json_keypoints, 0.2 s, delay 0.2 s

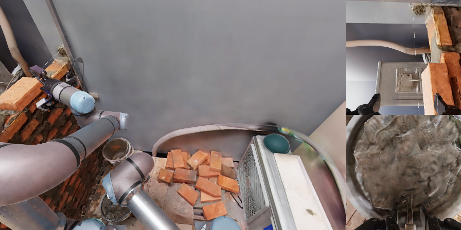R 349 268 180, 5 -11 -99, 89 45 -1, 40. L 548 535 1090, 53 85 0, 0 0 -100, 88. Camera -100 -26 1534, 69 -5 -72, -4 -100 3
{"right": {"points": [343.2, 281.0, 298.8, 322.0, 254.4, 179.9, 375.4, 281.4, 179.4]}, "left": {"points": [484.4, 432.7, 1090.3, 547.4, 534.6, 1036.1, 547.7, 534.8, 1143.7]}}

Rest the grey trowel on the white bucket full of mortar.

{"right": {"points": [345.7, 241.6, 383.7, 302.4, 214.6, 264.0, 392.4, 260.1, 263.7]}, "left": {"points": [484.3, 432.5, 1089.9, 547.4, 534.5, 1036.1, 547.5, 534.7, 1143.3]}}
